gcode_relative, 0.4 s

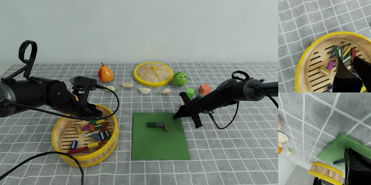R 381 -130 19, 10 60 -79, -89 -30 -34, 0. L 341 195 89, 40 -13 -91, -33 -94 -1, 27. Camera 4 27 507, 73 -1 -68, -1 -100 0

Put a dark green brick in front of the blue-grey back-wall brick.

T2 G91 G1 X4.6 Y1.8 Z-10.5 A-0.1 B-0.3 C1.0 S26.7
